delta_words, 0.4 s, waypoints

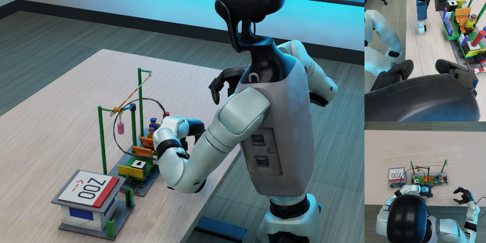R 120 727 1379, -37 63 -68, -88 0 48, 36, tips -12 59 127, -12 103 125, -47 42 56. L 27 790 1192, 13 99 -10, 56 1 83, 28, tips 11 62 126, 11 97 130, 46 40 54. Camera 861, 0 50 87, 100 0 0

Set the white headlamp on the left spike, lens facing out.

R right 0 open 7t500501500i500499500 L right 5 down 30 near 5 tipaway 0 open 6t500500500i500500500
